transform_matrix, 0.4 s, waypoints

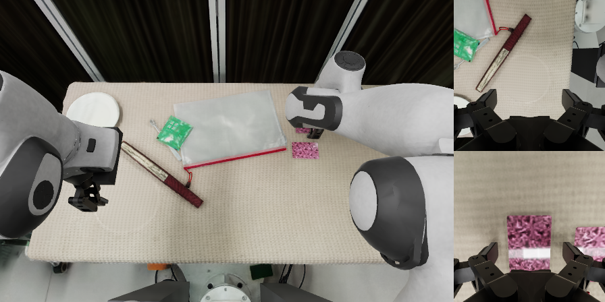R 614 -272 17, 1 0 -100, -100 1 -1, 85. L 333 251 298, 0 -3 -100, -100 -1 0, 85. Camera 184 -1 864, 36 0 -93, 2 -100 0
right matrix: -0.006 -1.000 0.006 0.614 -1.000 0.006 0.001 -0.272 -0.001 -0.006 -1.000 0.017; gripper: 0.085
left matrix: 0.009 -1.000 -0.003 0.333 -1.000 -0.009 -0.029 0.251 0.029 0.003 -1.000 0.298; gripper: 0.085

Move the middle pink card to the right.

right matrix: -0.007 -1.000 0.004 0.614 -1.000 0.007 0.001 -0.272 -0.001 -0.004 -1.000 0.017; gripper: 0.050
